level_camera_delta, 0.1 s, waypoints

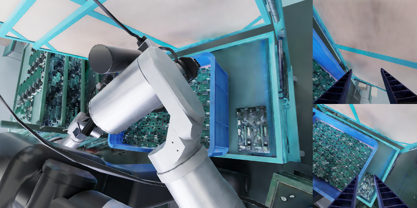R -221 404 219, -25 82 51, 90 0 43, 36. L -551 478 376, 44 23 87, 11 -97 21, 63. Camera 839, -59 75 29, 78 62 0

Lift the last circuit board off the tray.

R499499499499500501501 L566530436497536504501
